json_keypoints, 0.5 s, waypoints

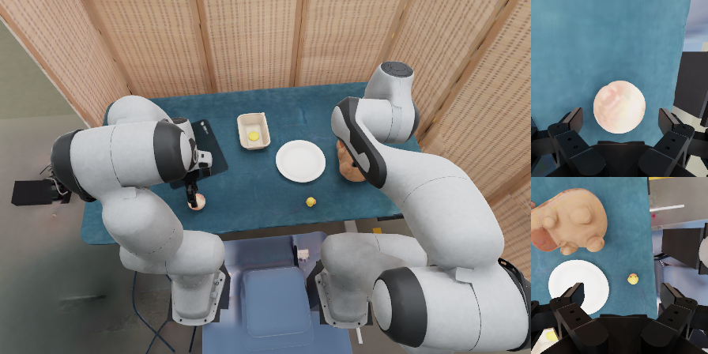R 329 -253 307, 0 2 -100, -100 2 0, 85. L 281 289 54, -36 -4 -93, -92 -17 36, 85. Camera -193 20 1086, 48 0 -88, 2 -100 1
{"right": {"points": [328.9, -255.0, 427.1, 381.1, -254.2, 307.0, 276.2, -251.7, 307.2]}, "left": {"points": [324.0, 293.5, 165.6, 232.5, 280.5, 72.8, 328.6, 298.0, 34.8]}}

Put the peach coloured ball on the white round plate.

{"left": {"points": [316.8, 291.7, 149.1, 226.8, 276.5, 55.2, 323.5, 294.3, 18.3]}}
